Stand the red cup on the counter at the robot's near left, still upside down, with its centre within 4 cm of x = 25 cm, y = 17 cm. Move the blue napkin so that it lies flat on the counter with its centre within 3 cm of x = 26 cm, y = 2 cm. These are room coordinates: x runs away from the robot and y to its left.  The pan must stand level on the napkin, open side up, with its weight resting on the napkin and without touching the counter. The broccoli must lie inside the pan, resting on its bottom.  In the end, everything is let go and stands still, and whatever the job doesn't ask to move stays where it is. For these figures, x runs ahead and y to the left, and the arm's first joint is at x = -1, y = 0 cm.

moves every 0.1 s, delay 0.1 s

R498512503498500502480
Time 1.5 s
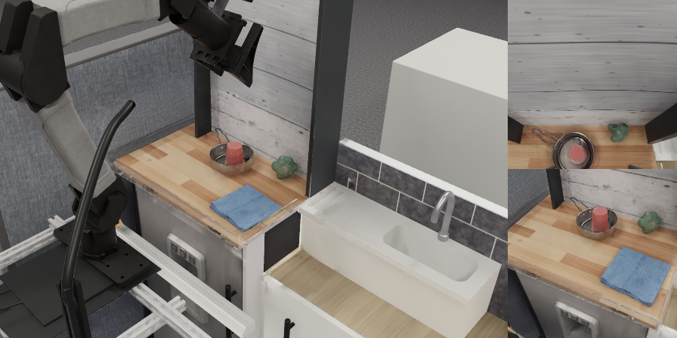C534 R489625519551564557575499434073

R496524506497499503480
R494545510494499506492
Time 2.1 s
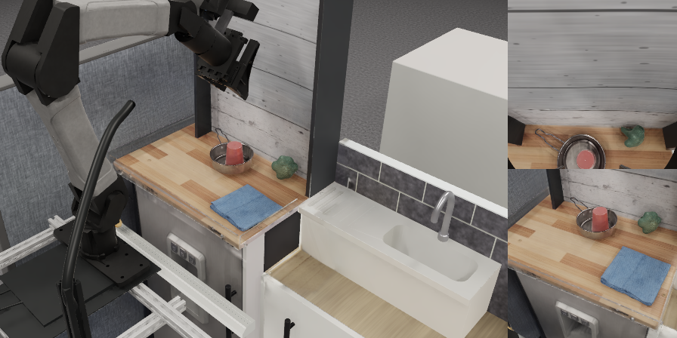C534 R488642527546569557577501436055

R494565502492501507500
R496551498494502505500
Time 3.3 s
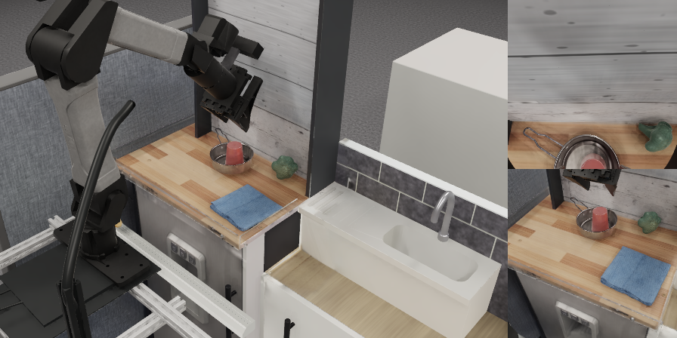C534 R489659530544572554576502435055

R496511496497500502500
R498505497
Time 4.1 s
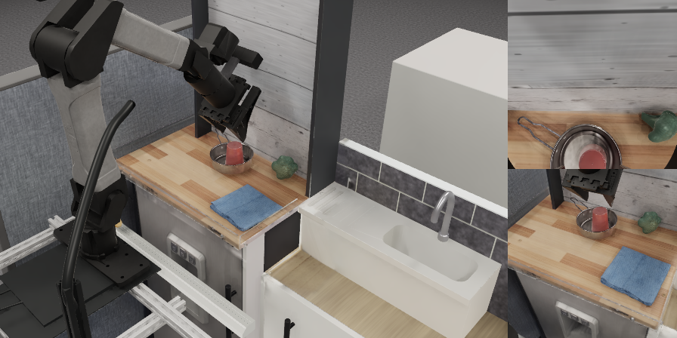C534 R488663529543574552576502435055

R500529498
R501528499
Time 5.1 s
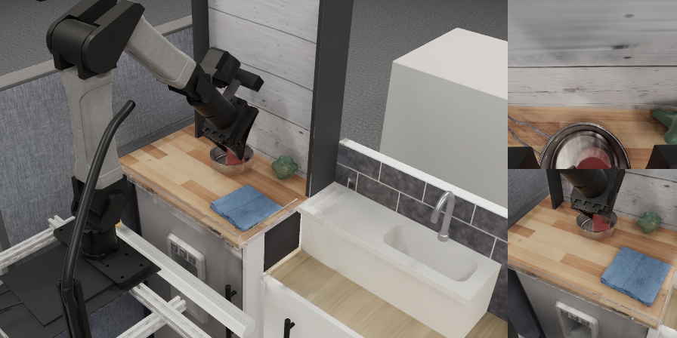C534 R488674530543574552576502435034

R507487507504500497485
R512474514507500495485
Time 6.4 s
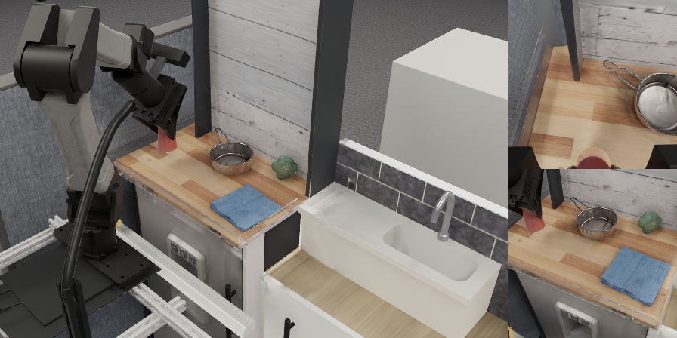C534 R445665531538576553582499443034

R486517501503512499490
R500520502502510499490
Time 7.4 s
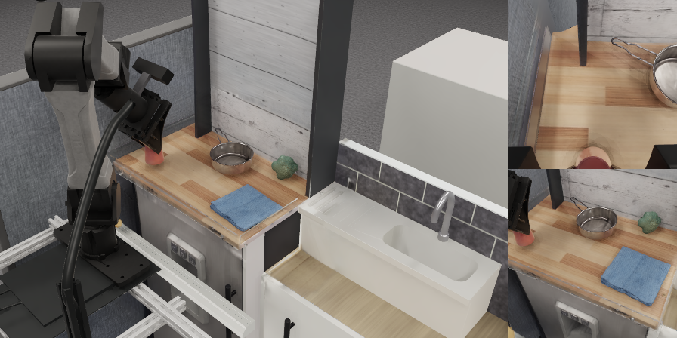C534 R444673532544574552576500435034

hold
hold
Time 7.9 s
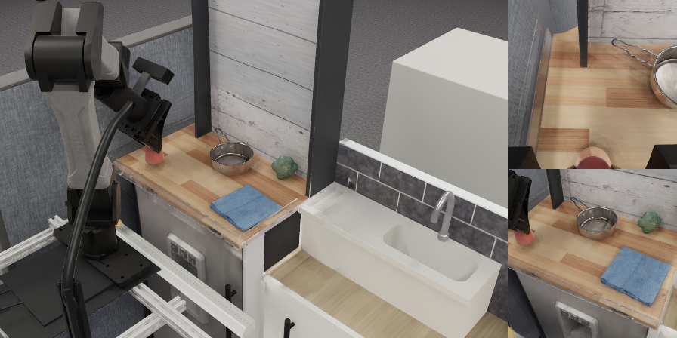C534 R444673533544573552576501435034

R500506501
R500506500
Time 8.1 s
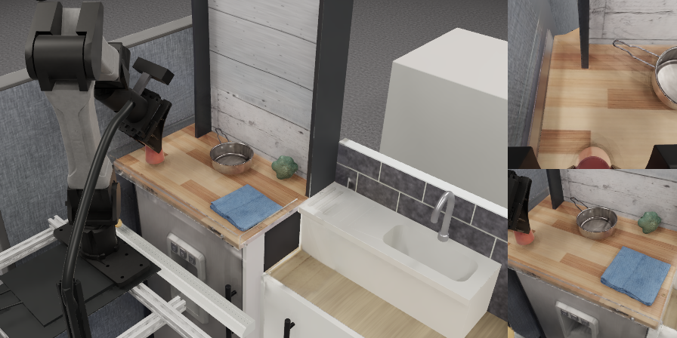C534 R444674533544573552576501435034

R500503501499500500515
R500501500499500500515
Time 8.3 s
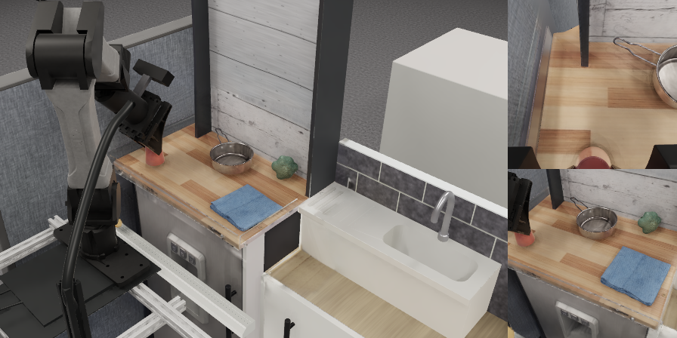C534 R444674533544573552576500435035

R500489509504500500513
R499477518508500500500
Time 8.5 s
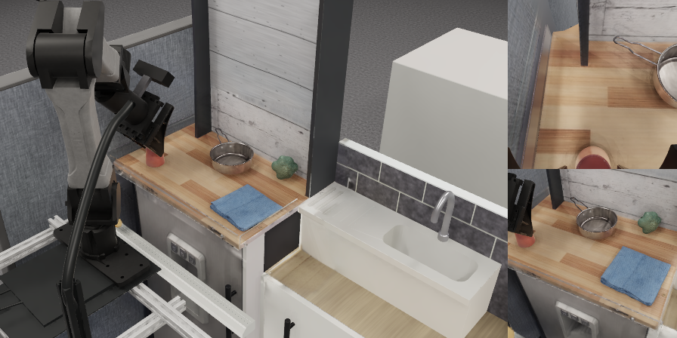C534 R444674533544574552576500435049

R501462518509500500504
R503448519510501500500
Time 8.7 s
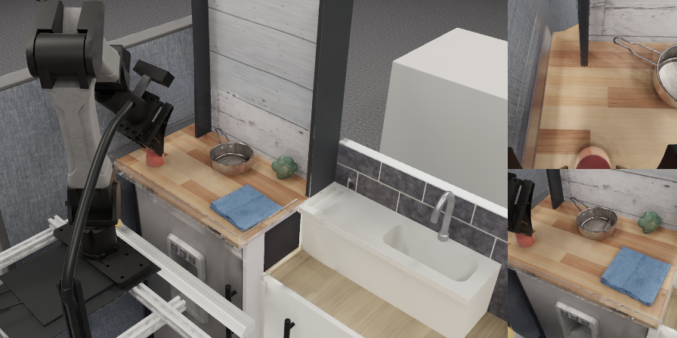C534 R444673534544573552576500435049

R515447498507502501511
R526453478502504502508
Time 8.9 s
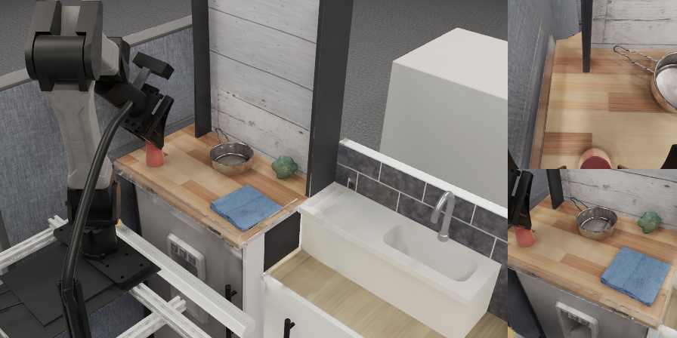C534 R445667534544572553575502434056

R542471460498505503500
R549483458498503504500
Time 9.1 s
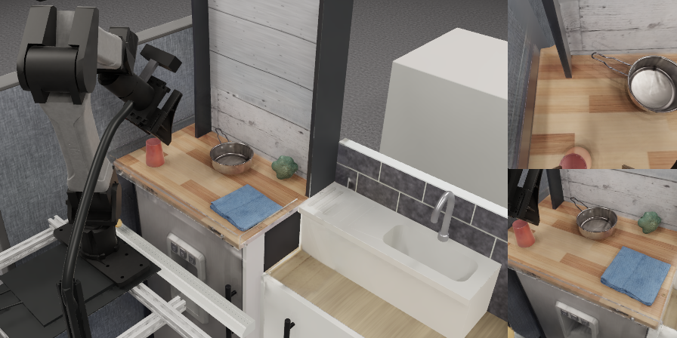C534 R452662526547575547570501429061

R555484460500500503500
R554487458498497503500
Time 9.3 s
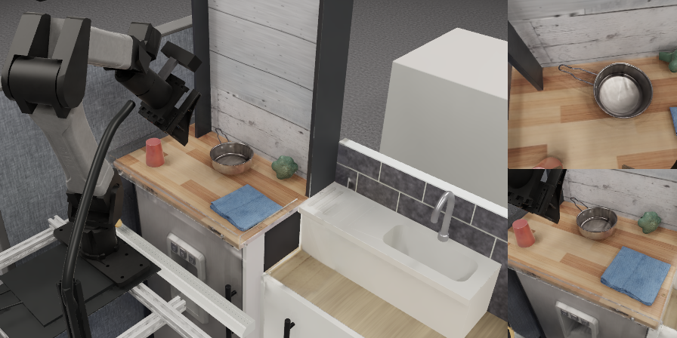C534 R464660519550575544564503423061

R551493457496494504500
R548498455494492506500
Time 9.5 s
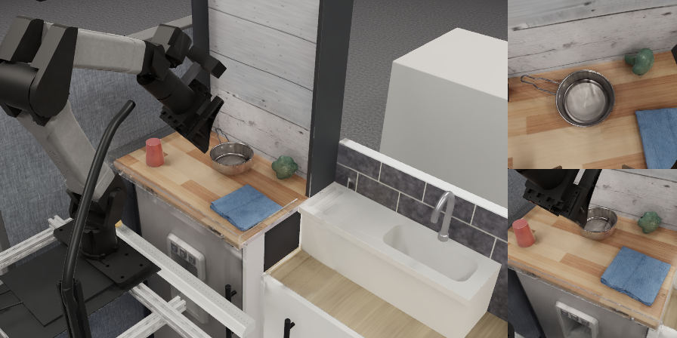C534 R475660510550577539560502420061

R546498456494490506500
R548496460495489505500
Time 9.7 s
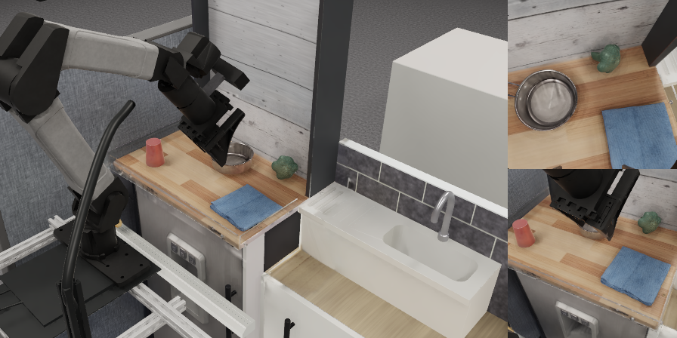C534 R483662500546582533557501418061

R535506470497488505500
R522517476497487506500
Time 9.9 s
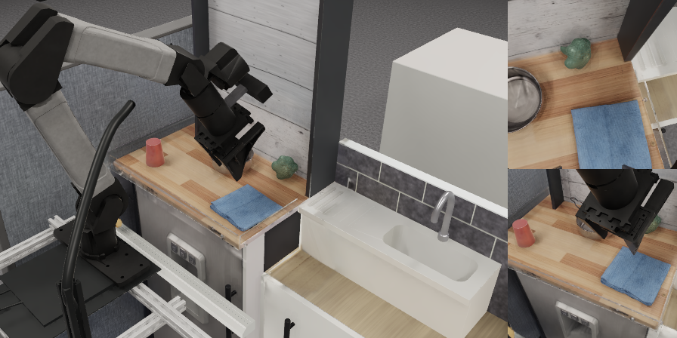C534 R490663492543585530558500418061

R510521492499487504500
R507520502501489501500
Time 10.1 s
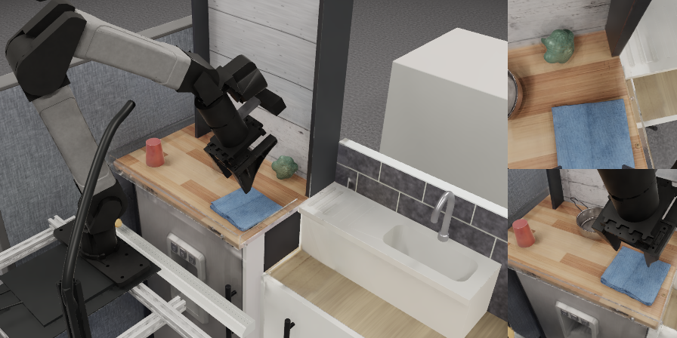C534 R492668489538587530561501421061

R502514506502491500500
R500512504501494501500
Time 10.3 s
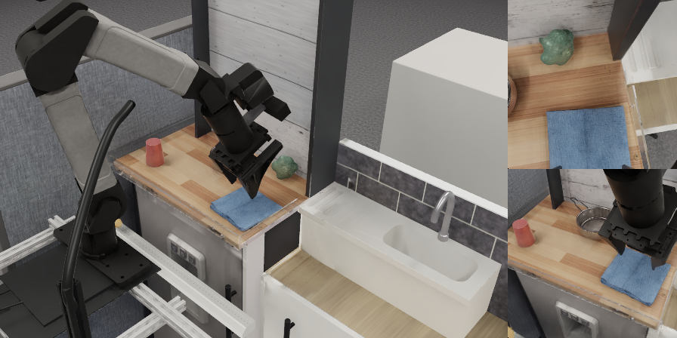C534 R493671490537587533564501423061

R500506503502496500500
R500502502501497500500
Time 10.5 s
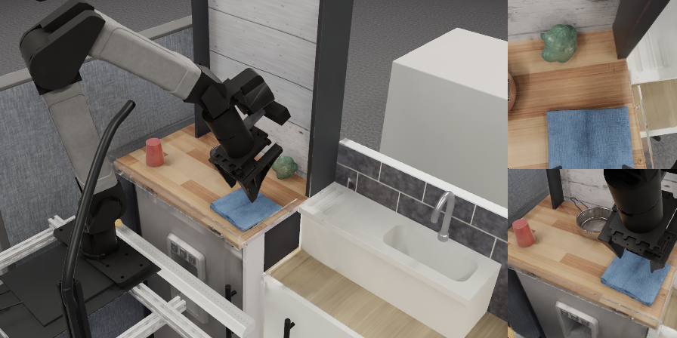C534 R494672491538586533565501424061

R498500501501497500500
hold
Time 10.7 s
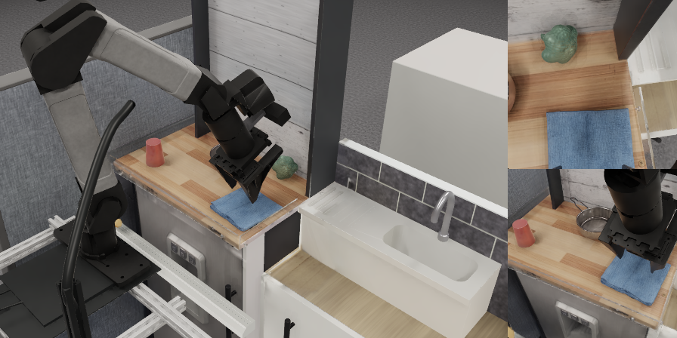C534 R494672491537586533565501424061

hold
hold
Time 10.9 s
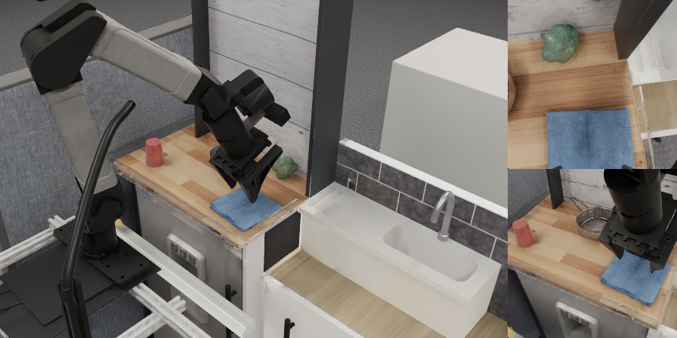C534 R493672491537587534565501424061

hold
hold
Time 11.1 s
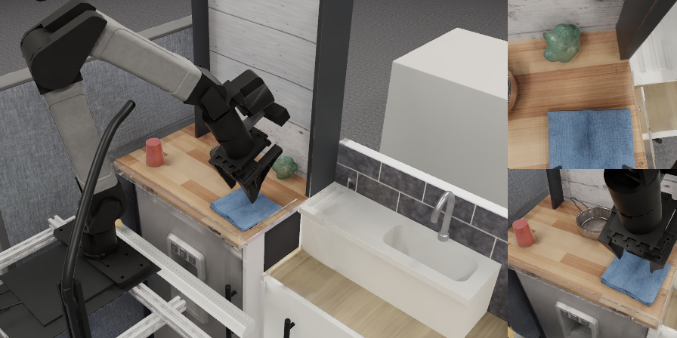C534 R493672491537586534566502425061

hold
hold
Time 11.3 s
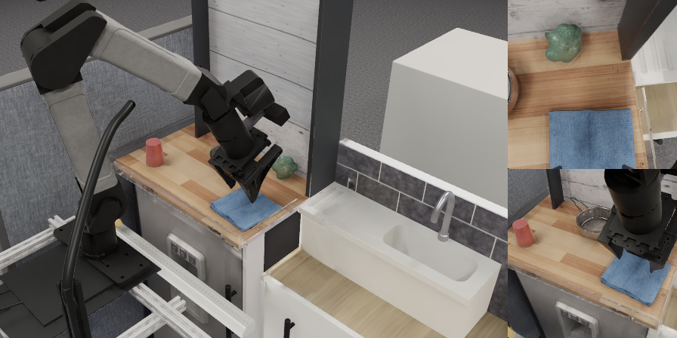C534 R493672491536586535567502426061

hold
R500506500
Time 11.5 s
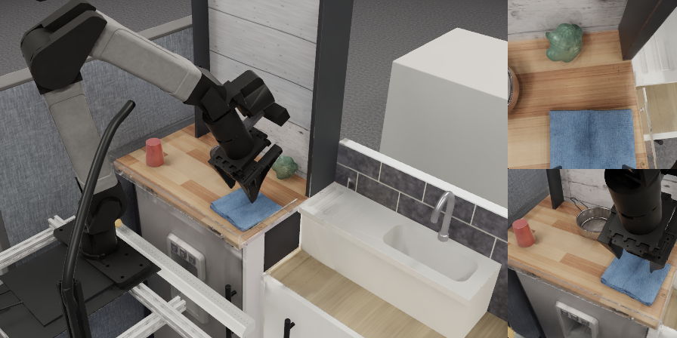C534 R493672491536586535567502426061

R501513500501499500500
R500519500
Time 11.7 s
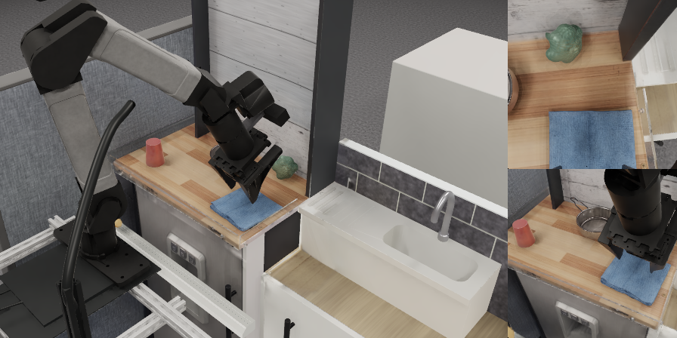C534 R494673491537585536567502426061

R498524500500498502500
R496523500499498503500
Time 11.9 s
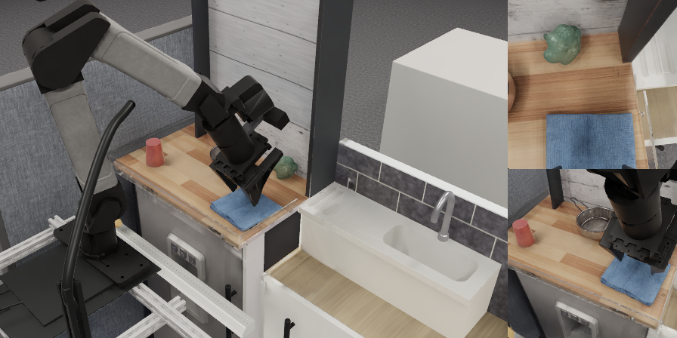C534 R494676491538585537568502426061

R496519499499498503500
R487511501
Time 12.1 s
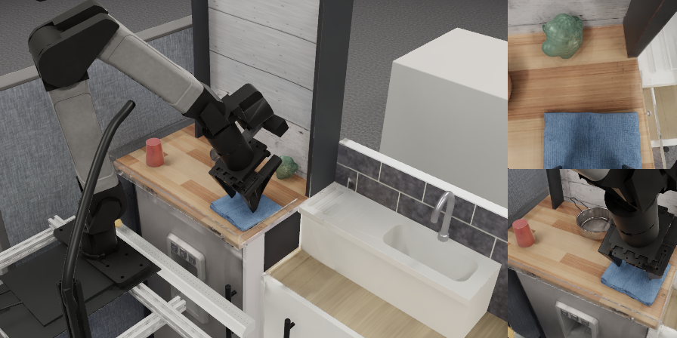C534 R493679491537585537569502427061

R477507502
R464506507
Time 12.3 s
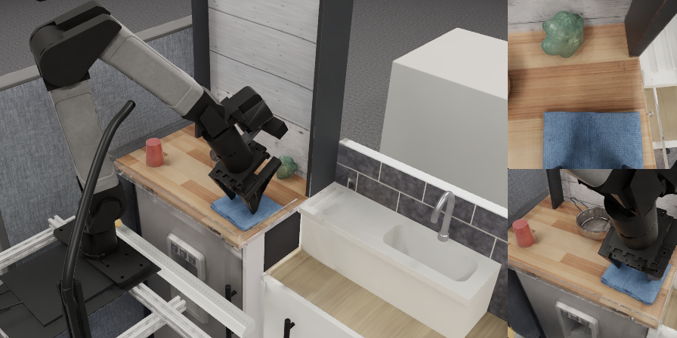C534 R492679491538584538569502428061

R456506511498501503500
R456507518498503504500
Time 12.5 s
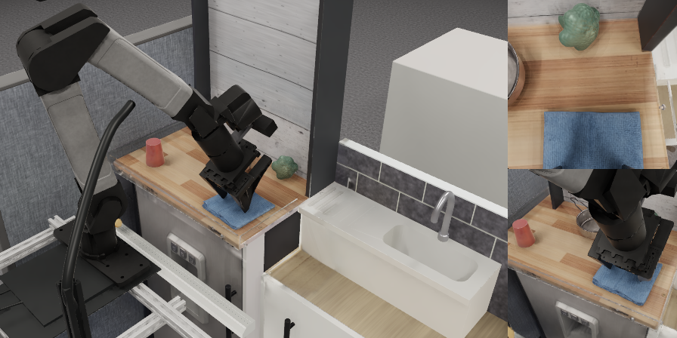C534 R484679495537584540572502431061

R458507520498505504500
R464506520498506504500
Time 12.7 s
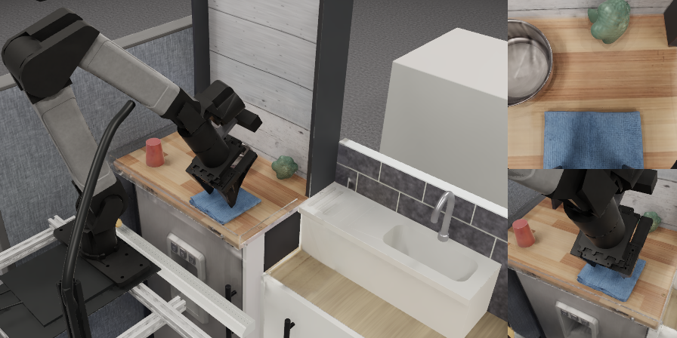C534 R480679498536584540573502432061

R467506517497507504500
R473506513497507503500
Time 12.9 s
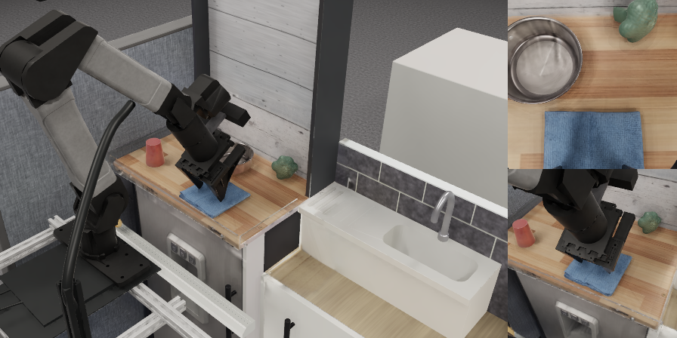C534 R475679503536584540573502432060

R477506510498507503500
R482506506498507503500
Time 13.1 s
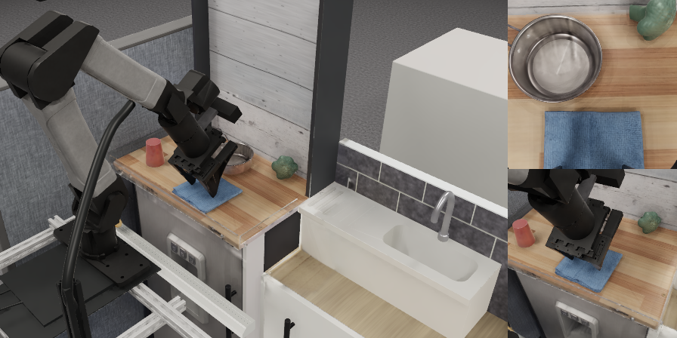C534 R471679505536584540572501431060

R486506503498506503500
R495496508501505501500
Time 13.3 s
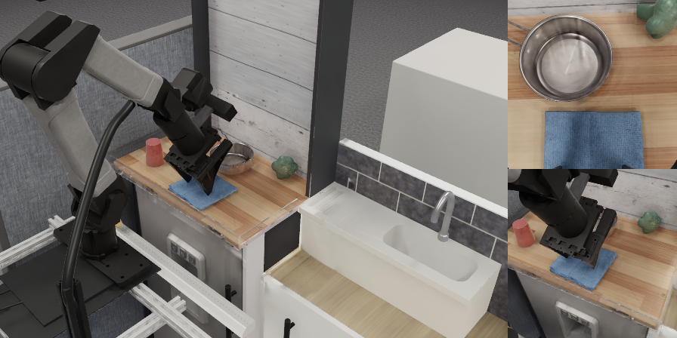C534 R470679507537584539571502429060

R503485514504503498500
R506472515505503497505
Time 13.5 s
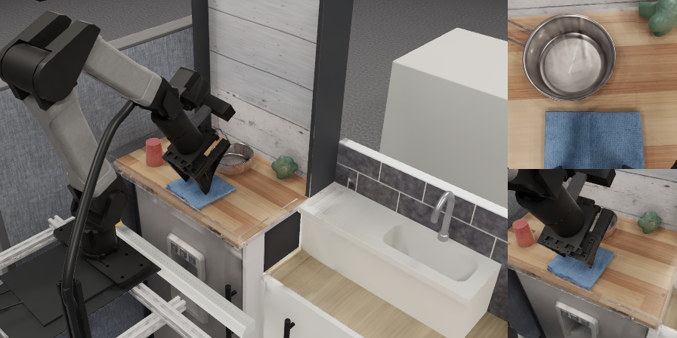C534 R469679507537584539570503429060

R508458516506502496505
R510444515506502496500
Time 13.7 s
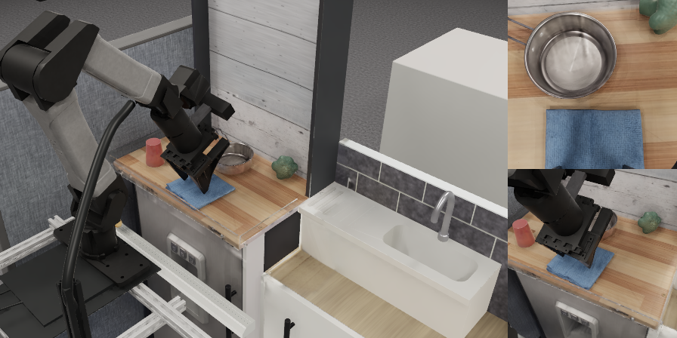C534 R469676507536585539570503429065

R511437512504502497500
R528447520506503494463
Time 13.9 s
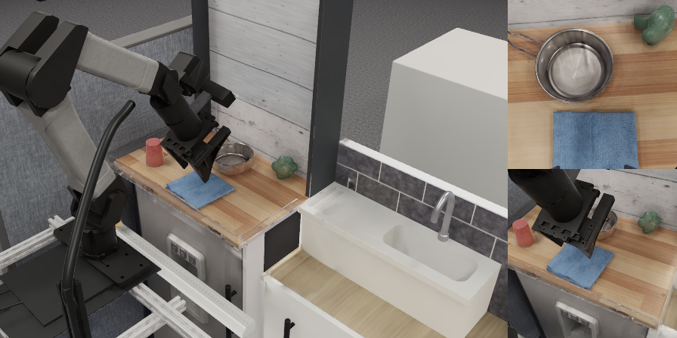C534 R469668507536585538570503429065

R546459529509503490463
R556479531509502488477
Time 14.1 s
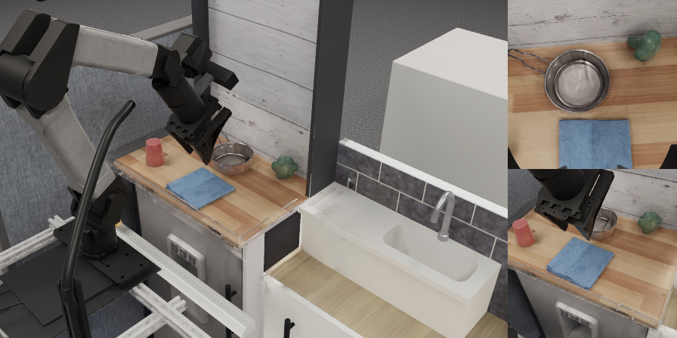C534 R476660512541581542568504427029

R556496529507500489500
R541511522504498493506
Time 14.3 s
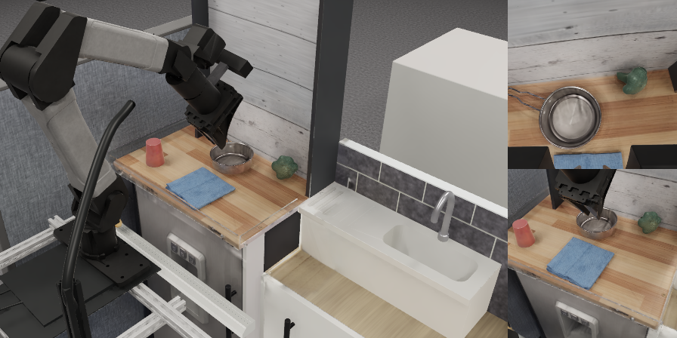C534 R485660517548575546567503426030

R529519517502498496500
R516520512501497498500
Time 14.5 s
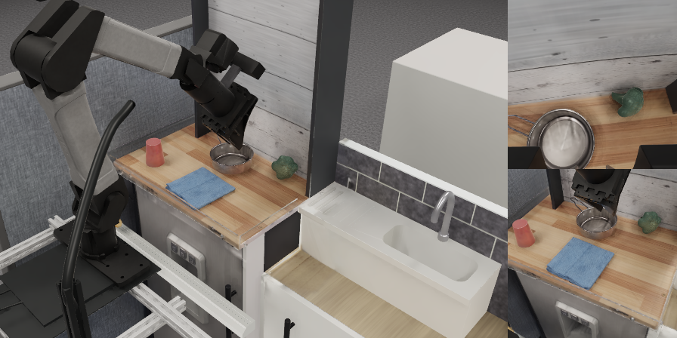C534 R491662520550572548567502426028

R507524507
R501522502
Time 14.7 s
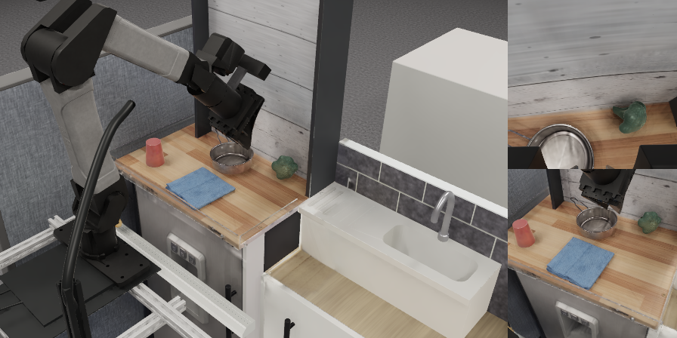C534 R494664522551570550568502427028

R500518501498500501500
R501511501
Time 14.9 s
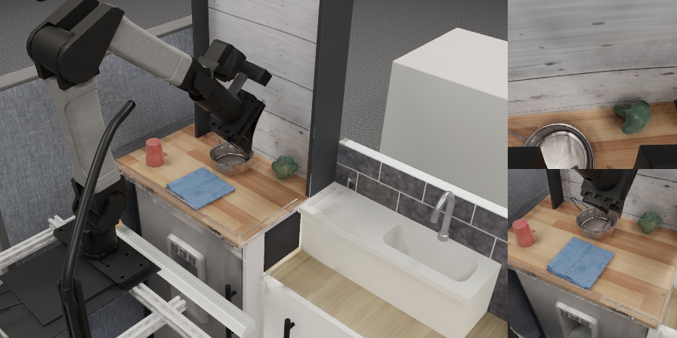C534 R493667522550571550569502428028

R500508501
R499507500
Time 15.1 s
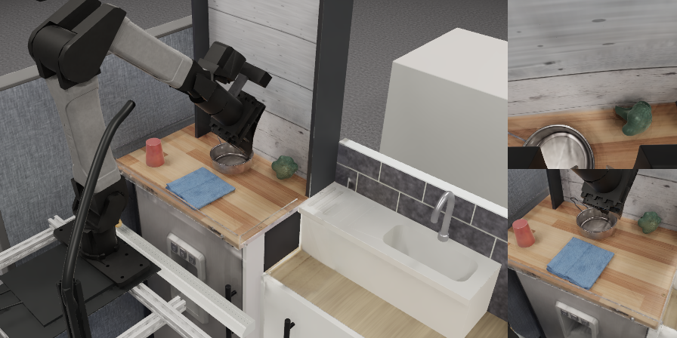C534 R494667522551570550569502428028

R499507500
R499507500
R499507500
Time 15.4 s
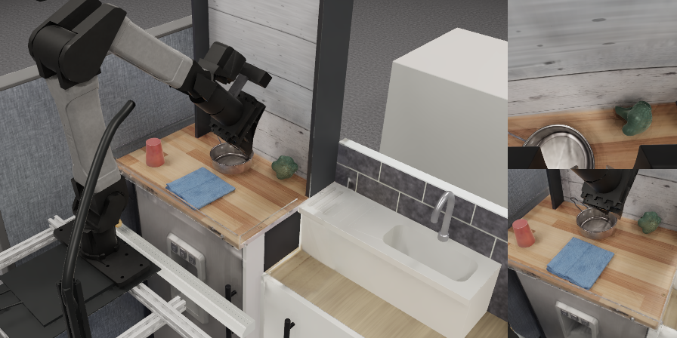C534 R494667522551570550569502428028

R499506500
R500503500
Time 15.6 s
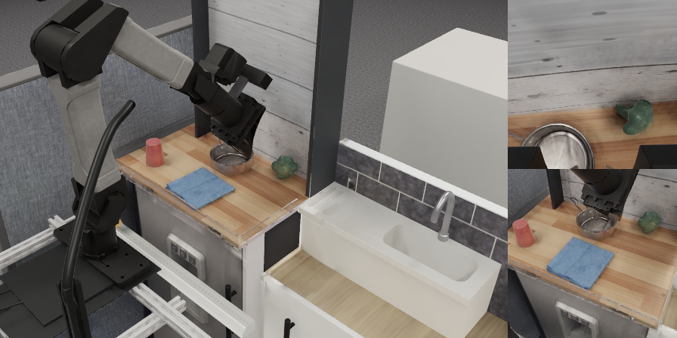C534 R494669522550571549569502428028

hold
hold
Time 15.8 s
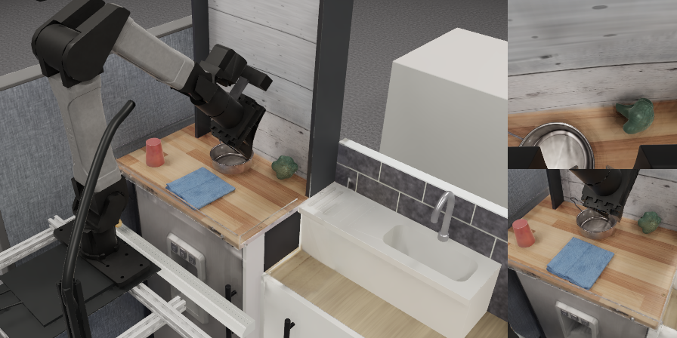C534 R493669522550571549569502427028

hold
R501508500
R502516501499501501500
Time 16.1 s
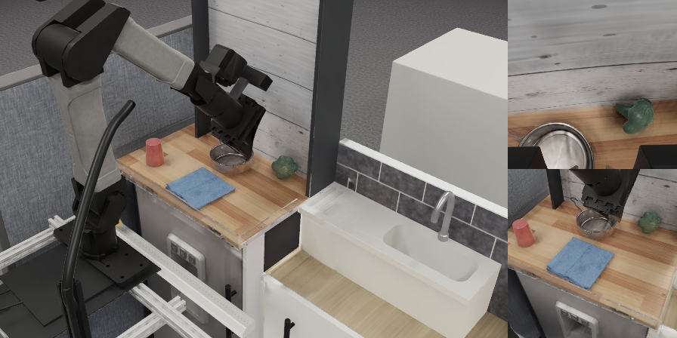C534 R494669523551571550569502427028

R501522500
R501521500
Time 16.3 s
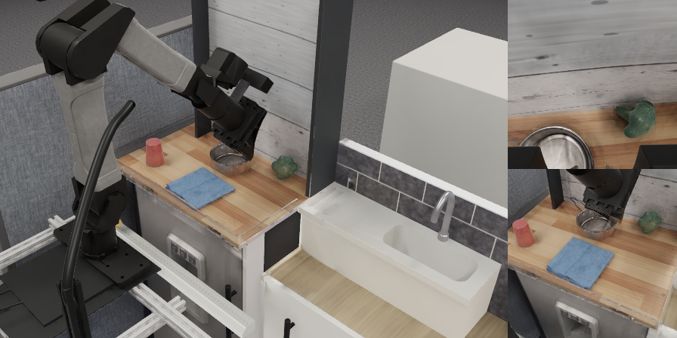C534 R494673523550572549569501427028

R501516501
R501512501
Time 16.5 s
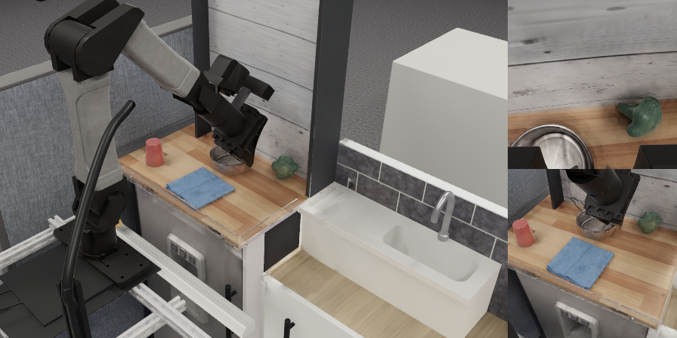C534 R495676523550572548569501427028

R501508501500501500492
R501506501500501500492
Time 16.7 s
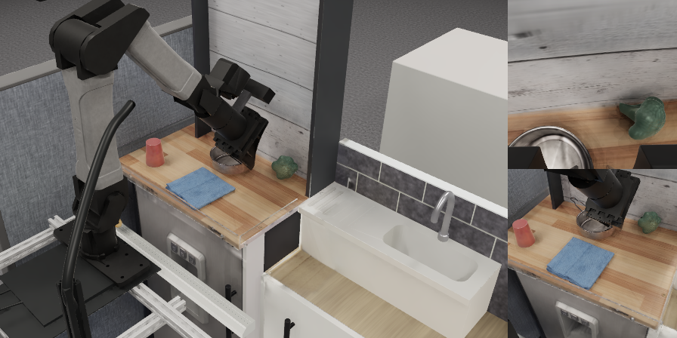C534 R495678523550572548568501427020

R501503501501501500478
R499502500500500500483
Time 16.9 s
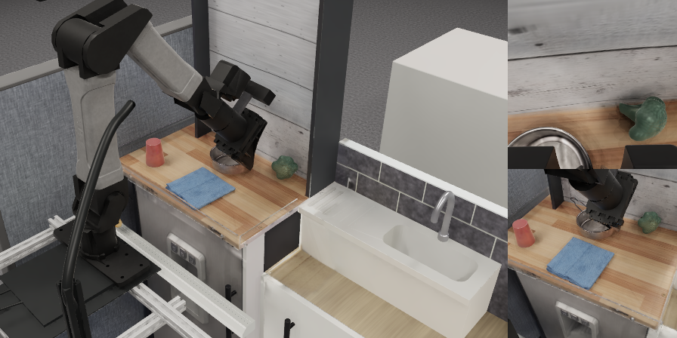C534 R496678524551571548568501427006

R499502499500500500493
R498502499
